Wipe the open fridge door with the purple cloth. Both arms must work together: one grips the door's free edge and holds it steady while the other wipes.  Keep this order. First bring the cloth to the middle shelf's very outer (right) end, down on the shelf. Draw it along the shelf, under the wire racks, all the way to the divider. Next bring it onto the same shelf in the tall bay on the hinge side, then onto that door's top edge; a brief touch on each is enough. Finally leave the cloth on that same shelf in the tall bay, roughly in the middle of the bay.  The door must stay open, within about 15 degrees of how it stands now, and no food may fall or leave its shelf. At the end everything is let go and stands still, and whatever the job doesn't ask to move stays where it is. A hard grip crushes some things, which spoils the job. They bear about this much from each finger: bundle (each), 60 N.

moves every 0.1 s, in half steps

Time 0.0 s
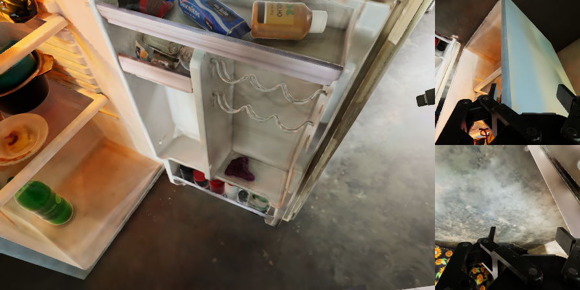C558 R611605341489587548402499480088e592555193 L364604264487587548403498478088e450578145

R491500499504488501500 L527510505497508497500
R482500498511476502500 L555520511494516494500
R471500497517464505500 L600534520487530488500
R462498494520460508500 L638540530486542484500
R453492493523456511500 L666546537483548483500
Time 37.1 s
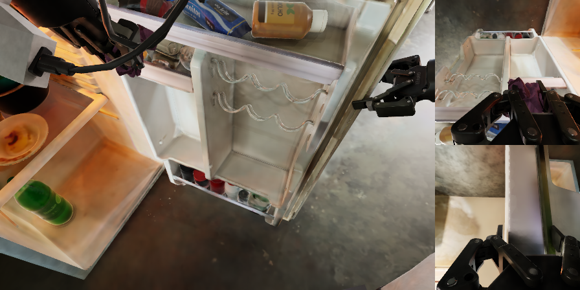C558 R573606347429560536455500410069e633572205 L468564324517594528410504544031e431537195

R487492500 L539306533514496491490
R487492500 L548312553513496489490
R487492500 L569332588513496489490
R487492500 L587352616515498488490
R487492500 L604388644515500488490
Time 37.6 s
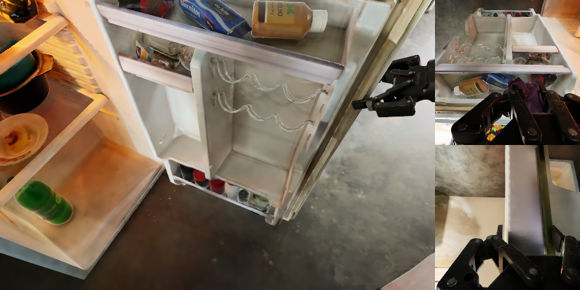C558 R573606347429560536455500410069e633572205 L475533331520590538409502542031e433536207

R487492500 L613416658514500486490
R487492500 L615446663514500486490
R487492500 L616462663514502486490
R487492500 L615472659516502486490
R487492500 L615478653517502483490
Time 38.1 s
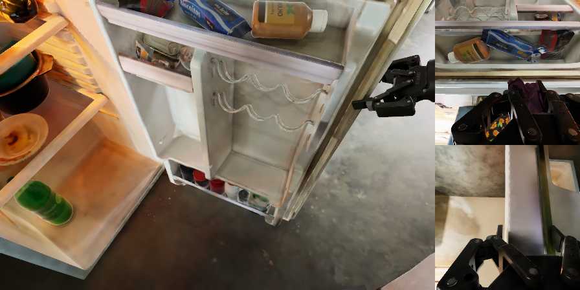C558 R573606347429560536455500410069e633572205 L490528356522587545409501542031e438539235

R487492500 L607500636512500487490
R487492500 L601522619509500488490
R487492500 L582548582500500494490
R487492500 L564566550495498498490
R487492500 L546564522491498499490
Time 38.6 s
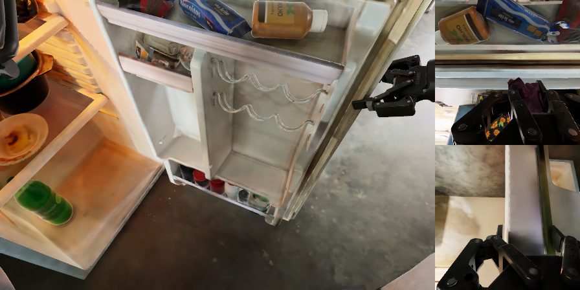C558 R573606347429560536455500410069e633572205 L501538373523587544410502543031e444547253

R487492500 L534554505492498501490
R487492500 L529538498
R487492500 L526530495496498501490
R487492500 L526520495
R487492500 L524512496
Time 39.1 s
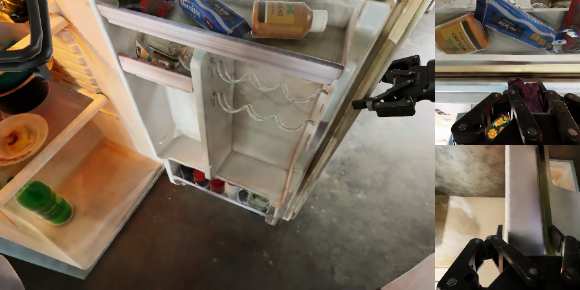C558 R573606347429560536455500410069e633572205 L502545373521589540410502543031e444547254

R487492500 L523508494
R487492500 L524508496
R487492500 L524508496
R487492500 L524508496
R487492500 L524508496
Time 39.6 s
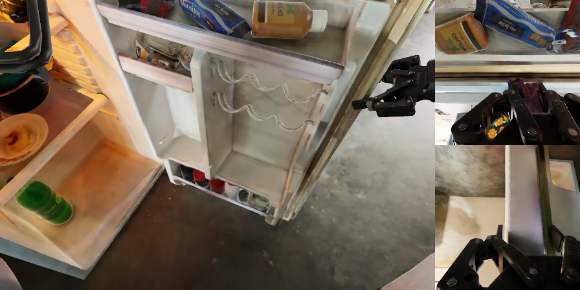C558 R573606347429560536455500410069e633572205 L502545373521589540409502542031e444547253

R487492500 L524508496
R487492500 L523508494
R487492500 L520508495
R487492500 L516508498
R487492500 L511508500
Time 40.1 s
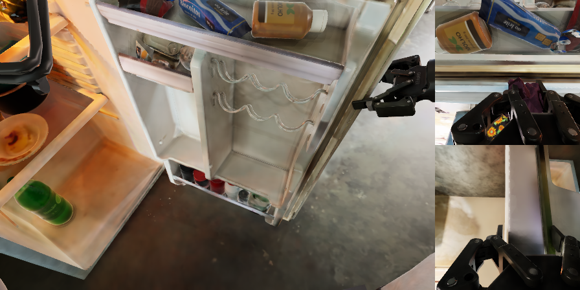C558 R573606347429560536455500410069e633572205 L503545372521589541409502541031e444546252

R487492500 L509506501
R487492500 L509506501
R487492500 L509506501
R487492500 L503506497496500499490
R487492500 L495508493494500500490
R487492500 L490508489492500501490
R487492500 L484508484490500501490
R487492500 L481508483490500501490
R487492500 L479506482488500502490
R487492500 L478476478496500499490
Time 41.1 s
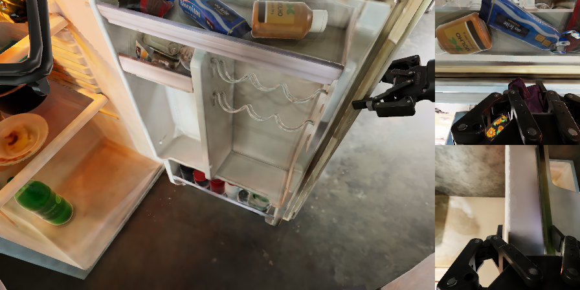C558 R573606347429560536455500410069e633572205 L503545372520589541409502541031e444546251

R487492500 L479446476504502494490
R487492500 L472408463511502490490
R487492500 L466376451521502486490
R487492500 L442384414517502488490
R487492500 L418408382509502490490
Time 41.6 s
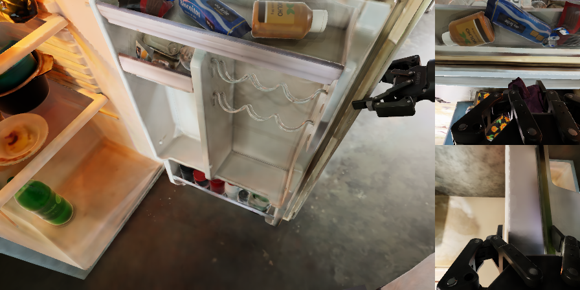C558 R573606347429560536455500410069e633572205 L500533367523585547408503540031e442543245

R487492500 L397450352499504498490
R487492500 L385480337494504502490
R487492500 L382526332489504504490
R487492500 L383562331485506505490
R487492500 L401616357483506506490
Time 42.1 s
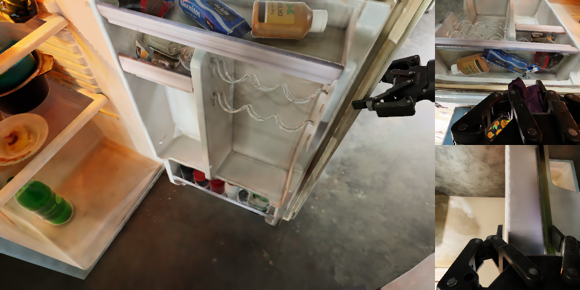C558 R573606347429560536455500410069e633572205 L479532338520588542407503538031e433535214

R487492500 L419654384483506506490
R487492500 L447686427485506505490
R487492500 L468700464489508504490
R487492500 L483704489492508503490
R487492500 L488700502492508503490
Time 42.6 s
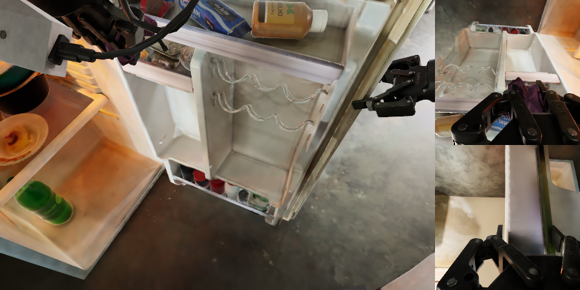C558 R573606347429560536455500410069e633572205 L468570327514594531407502536031e430537194

R487492500 L489692506494508502490
R487492500 L493684509494508502490
R487492500 L493678511494508502490
R487492500 L493674515494508502490
R487492500 L492674524494508502490
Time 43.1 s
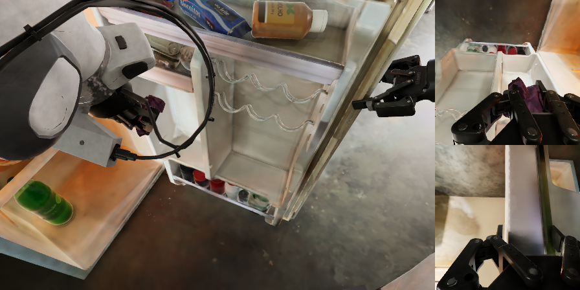C558 R573606347429560536455500410069e633572205 L464611326510597523407501537031e430537195

R487492500 L490676533492508503490
R487492500 L489678542492508503490
R487492500 L487678547492508503490
R487492500 L487676553494510502490
R487492500 L484676557494510502490
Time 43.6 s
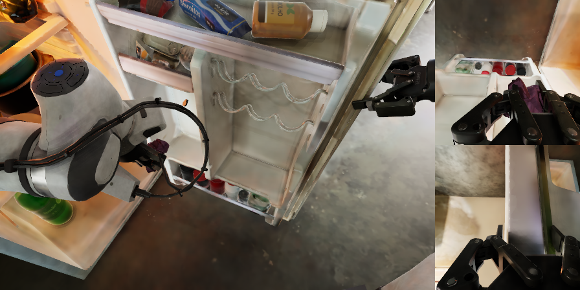C558 R573606347429560536455500410069e633572205 L460649326508598516407501538031e432536211

R487492500 L489672572496510501490
R487492500 L494670585498512501490
R487492500 L514652618506514498490
R487492500 L530636646511516494490
R487492500 L551604675518516491490
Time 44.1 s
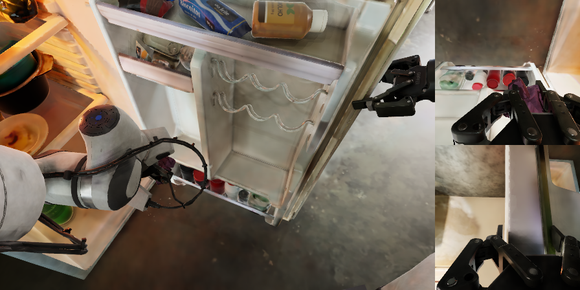C558 R573606347429560536455500410069e633572205 L460680335509598516409502542031e435540240

R487492500 L563578692523518488490
R487492500 L573556695526518484490
R487492500 L576542692526516483490
R487492500 L567550672520512485490
R487492500 L556562652514510486490
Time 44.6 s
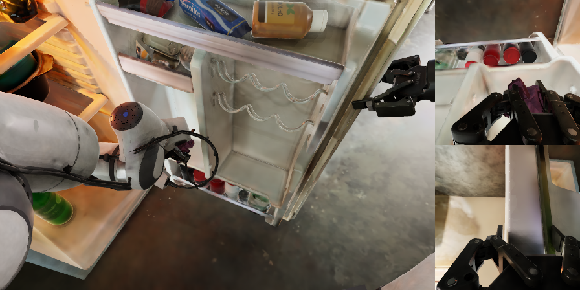C558 R573606347429560536455500410069e633572205 L471693359517595527413501550031e436554265

R487492500 L540580613506508492490
R487492500 L527592584499504496490
R487492500 L516582562496504499490
R487492500 L512566551497504503490
R487492500 L509540550
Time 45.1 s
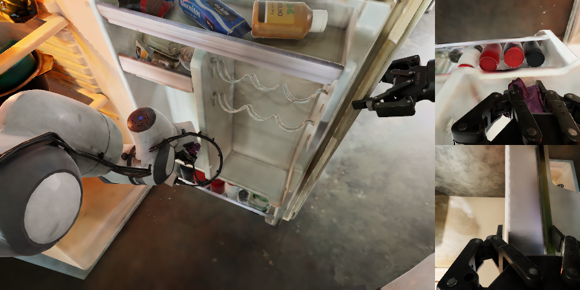C558 R573606347429560536455500410069e633572205 L474708365518596523414504551031e438565277

R487492500 L508522548
R487492500 L506506547
R487492500 L500500500500500500490
R487492500
R487492500
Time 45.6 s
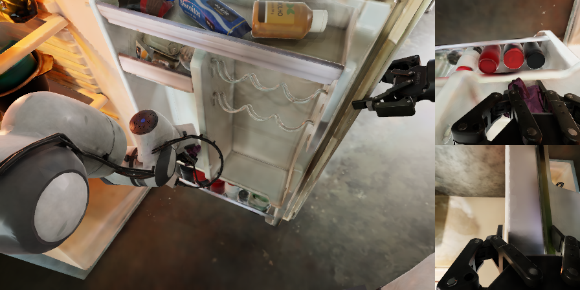C558 R573606347429560536455500410069e633572205 L474710365518596523414503551031e439567277

R487492500
R487492500
R487492500 L500500506
R487492500 L500500506
R487492500 L500500506500500500527
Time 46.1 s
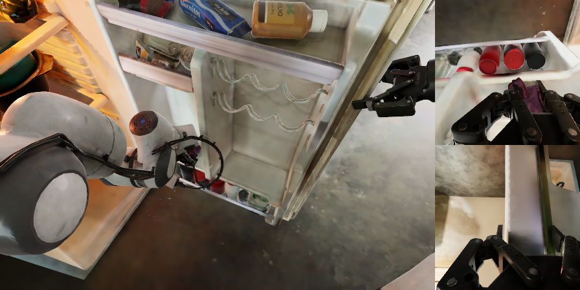C558 R573606347429560536455500410069e633572205 L474710364518596523414503551031e439566277

R487492500 L500500506500500500527
R487492500 L500500506500500500527
R487492500 L501498508500500500519
R487492500 L502496512500500500507
R487492500 L502496512
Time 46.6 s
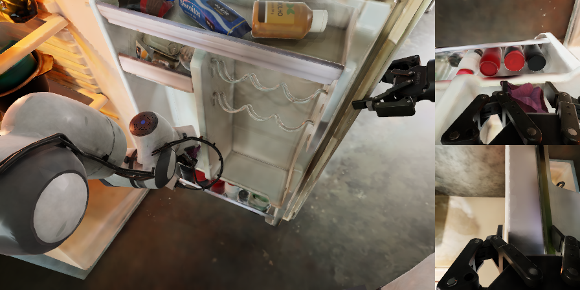C558 R573606347429560536455500410069e633572205 L474710363517596523414503551058e439566277

R487492500 L500496513
R487492500 L502496512
R487492500 L501498510
R487492500 L502500506
R487492500
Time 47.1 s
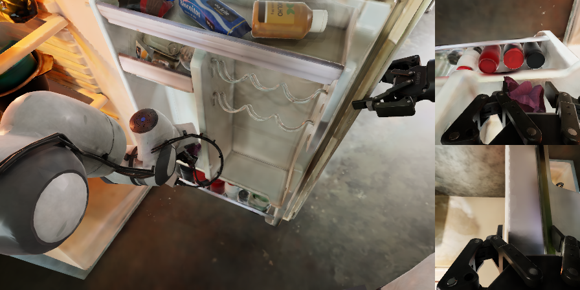C558 R573606347429560536455500410069e633572205 L474709365517596523414503551058e439566277

R487492500
R487492500 L499496504503500497500
R487492500 L499488509509500495500
R487492500 L501488510509500495500
R487492500 L501492510507500495500
R487492500 L501496504505500496460
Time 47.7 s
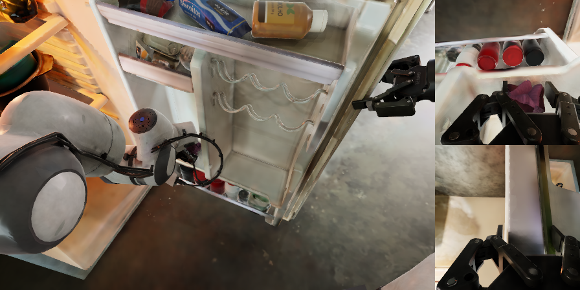C558 R573606347429560536455500410069e633572205 L474709366518595525414503551057e439567277

R487492500 L501496502505500496460
R487492500 L501496502503500497460
R487492500 L501496502503500497460
R487492500 L501496502503500497461
R487492500 L501498502503500497461
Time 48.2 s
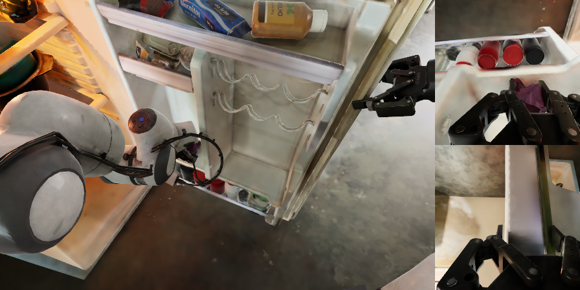C558 R573606347429560536455500410069e633572205 L474708367519595525414504550039e438567277

R487492500 L500500500504502499461
R487492500
R487492500 L498500494
R487492500 L500500494
R487492500 L499498496
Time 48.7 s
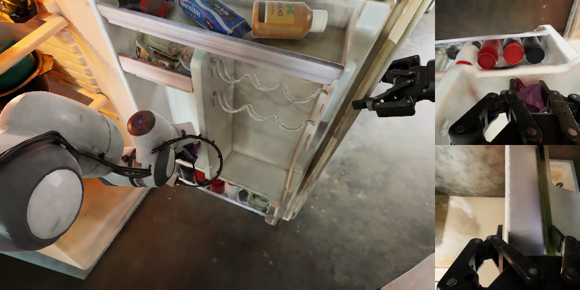C558 R573606347429560536455500410069e633572205 L474709367519594527414503551038e438567278

R487492500
R487492500 L499496498
R487492500 L499496498
R487492500 L499496498
R487492500 L499496498
R487492500 L499496498
R487492500 L499496498
R487492500 L499496498
R487492500 L499496498
R487492500 L499496498
R487492500
R487492500
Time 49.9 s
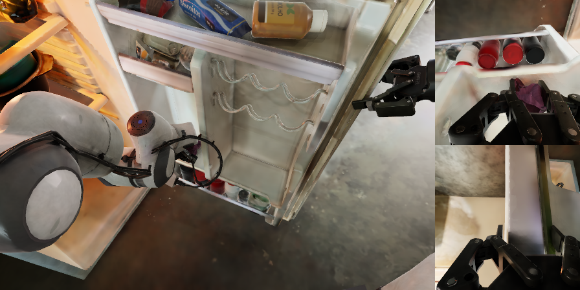C558 R573606347429560536455500410069e633572205 L474708367519594527414503552038e437566277

R487492500
R487492500
R487492500
R487492500
R487492500 L488482483
R487492500 L477464464501500497490
R487492500 L462452428498500501490
R487492500 L452446398497500503490
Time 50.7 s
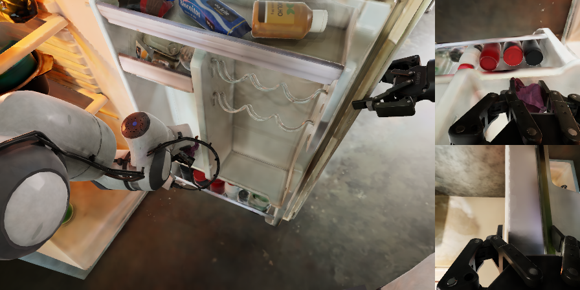C558 R573606347429560536455500410069e633572205 L472705362519595526414503551038e436562274

R487492500 L464450366494502508490
R487492500 L482456347494504508490
R487492500 L537464351494510506490
R487492500 L583470363495514504490
R487492500 L626476388496518499490
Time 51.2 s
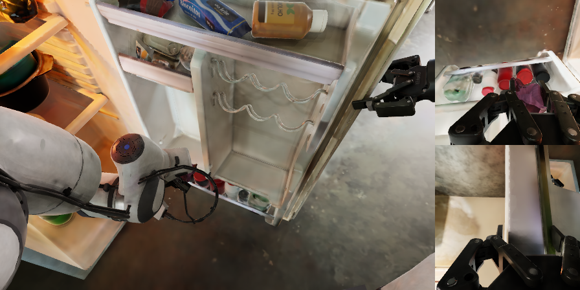C558 R573606347429560536455500410069e633572205 L473699336516596521418502557038e438551261

R487492500 L650482409497518497490
R487492500 L661488428498518494490
R487492500 L662492443498518494490
R487492500 L663496475498520494490
R487492500 L667498505500522494490
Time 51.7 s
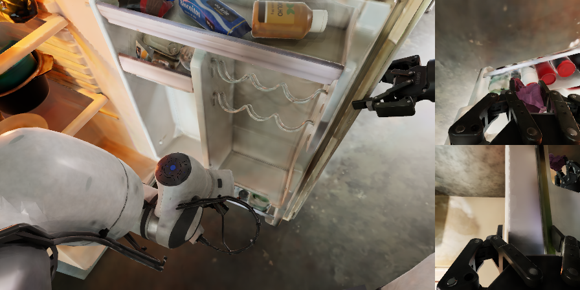C558 R573606347429560536455500410069e633572205 L502696322522596517428504570038e447549256

R487492500 L659504544502522495490
R487492500 L652518572502520495490
R487492500 L637530590503518497490
R487492500 L627540597504518499490
R487492500 L607560587501520502490
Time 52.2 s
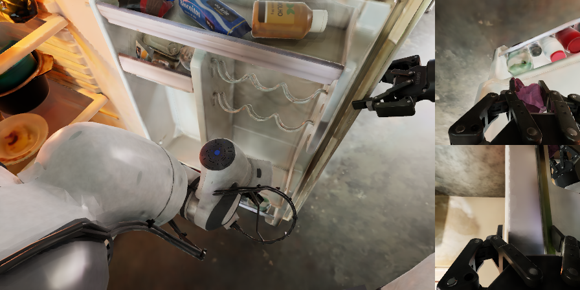C558 R573606347429560536455500410069e633572205 L527695331527595517438504578038e456555260

R487492500 L594574575499520504490
R487492500 L573580557496518508490
R487492500 L558578543497516510490
R487492500 L548560528498514507490
R487492500 L545540518500512506490
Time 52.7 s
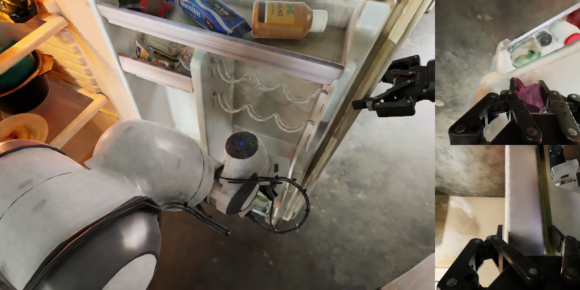C558 R573606347429560536455500410069e633572205 L537704336527596513444504583038e462566268

R487492500 L531524515501508504490
R487492500 L520516514501506504490
R487492500 L510514516501504504490
R487492500 L506516517502504506490
R487492500 L505516515502504506490
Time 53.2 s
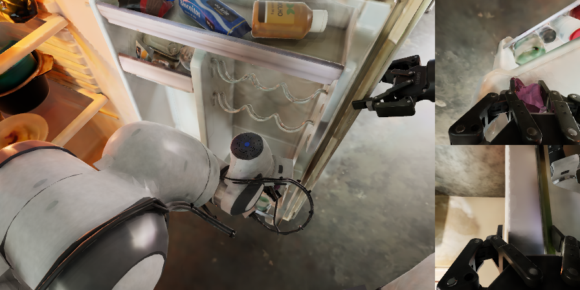C558 R573606347429560536455500410069e633572205 L540705336527595513446504584038e464567269

R487492500 L505516515499504504490
R487492500 L507516513
R487492500 L506514511
R487492500 L505510507
R487492500 L503506503
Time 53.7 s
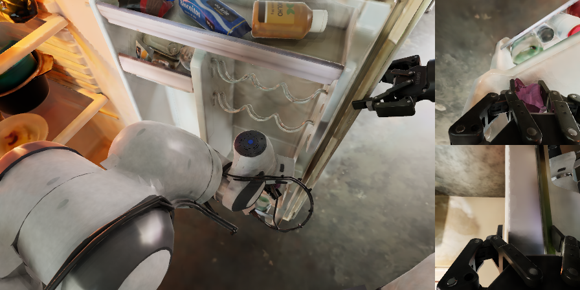C558 R573606347429560536455500410069e633572205 L541707338525596512448503586038e465570270

R487492500
R487492500
R487492500
R487492500
R487492500
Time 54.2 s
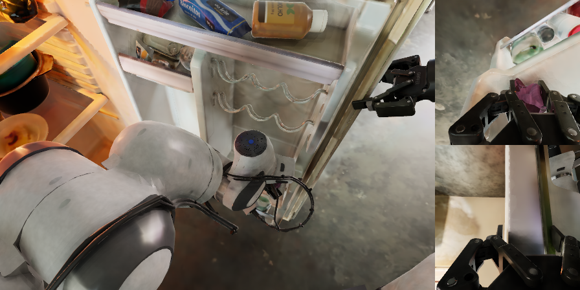C558 R573606347429560536455500410069e633572205 L541707339525596512447503585038e465570270

R487492500
R487492500
R487492500
R487492500
R487492500
R487492500
R487492500
R487492500
R487492500
R487492500
R487492500 L497502497
R487492500 L497504497501500502490
R487492500 L497506497
R487492500 L496508495499500504490
R487492500 L496510495
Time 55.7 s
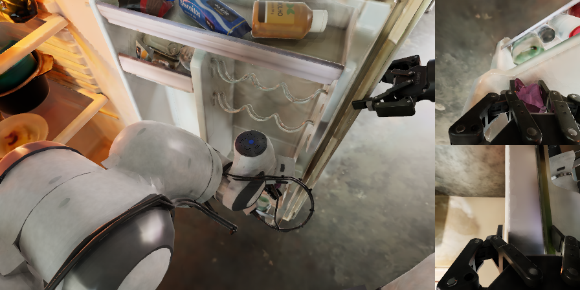C558 R573606347429560536455500410069e633572205 L541707338525596512447504585038e465570270

R487492500 L496510495
R487492500 L497510497
R487492500 L497510497
R487492500 L497510497
R487492500 L497508497
R487492500 L497508497
R487492500 L497508499
R487492500 L497508499
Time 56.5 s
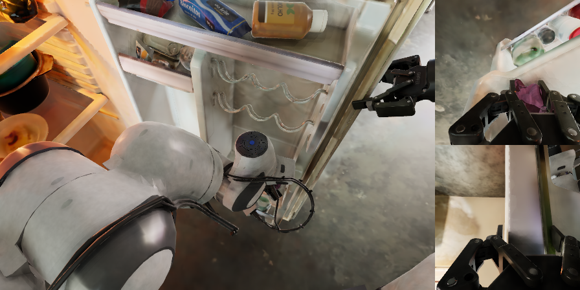C558 R573606347429560536455500410069e633572205 L541708338524596512447503585038e465570270

R487492500 L499506498
R487492500 L499506498
R487492500 L499506498
R487492500 L499506498
R487492500 L499506498
R487492500 L499506498
R487492500 L499506498
R487492500 L485502505498484501490
R487492500 L470500512498468501490
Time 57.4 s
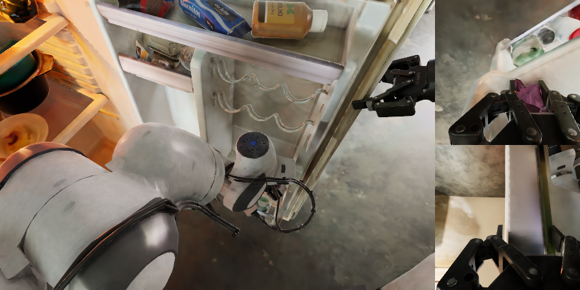C558 R573606347429560536455500410069e633572205 L541708338524596512444503583038e466570269

R487492500 L454500520498452501490
R487492500 L441500525499442503490
R487492500 L430502529498438501490
R487492500 L423502527498436501490
R487492500 L418502527497434499490
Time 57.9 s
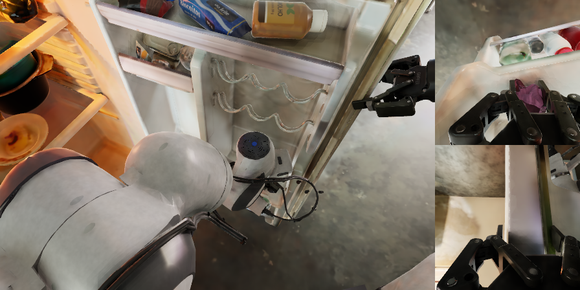C558 R573606347429560536455500410069e633572205 L535708343517597518420503560038e471569266

R487492500 L417502523497434499490
R487492500 L416504521497432499490
R487492500 L417504518497432499490
R487492500 L419504516498434501490
R487492500 L422504513498434501490
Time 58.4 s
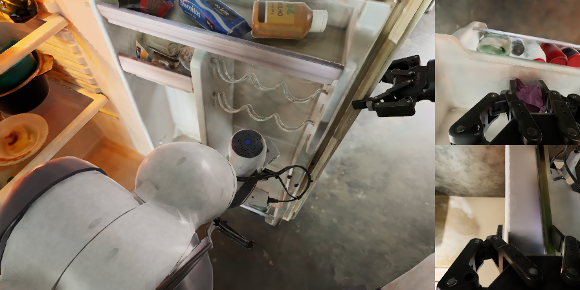C558 R573606347429560536455500410069e633572205 L523708349508597524403503523037e475569262

R487492500 L424506514496434499490
R487492500 L429506514496434499490
R487492500 L439508513497442499490
R487492500 L449508512497452499490
R487492500 L468508507499468498490
